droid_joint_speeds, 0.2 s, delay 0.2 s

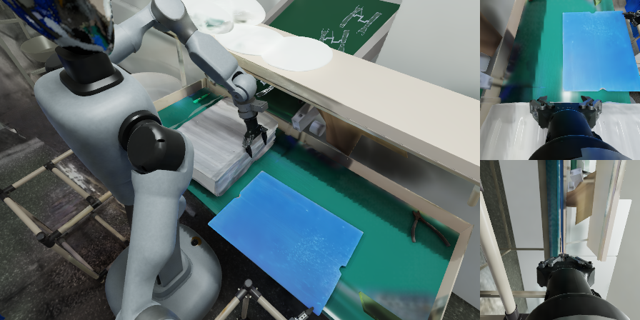R joints -114 56 43 51 -58 26 72, 130 -641 14, 98 -19 -1, 1 0 100, 2. L joints 143 87 -76 -82 -95 30 19, 459 -135 114, 3 -34 -94, -100 -8 0, 102. Camera -159 -593 912, 49 45 -75, 69 -72 1

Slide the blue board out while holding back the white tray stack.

[0.00, 0.00, -0.01, -0.01, 0.00, 0.00, 0.01, 1.00, 0.00, 0.00, 0.00, 0.00, 0.00, 0.00, 0.00, 0.00]
